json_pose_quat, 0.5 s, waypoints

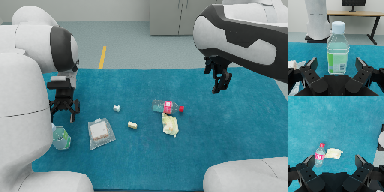R 339 -238 313, 2 0 -100, -100 -4 -2, 85. L 348 355 93, -94 3 -33, 2 100 2, 82. Camera -86 9 772, 63 -2 -77, -5 -100 -1
{"right": {"position": [0.339, -0.238, 0.313], "rotation": [0.007, -0.722, 0.692, -0.009], "gripper": 0.085}, "left": {"position": [0.348, 0.355, 0.093], "rotation": [0.579, -0.003, -0.815, -0.013], "gripper": 0.082}}

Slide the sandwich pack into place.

{"left": {"position": [0.394, 0.293, 0.104], "rotation": [0.356, 0.028, -0.934, -0.003], "gripper": 0.058}}
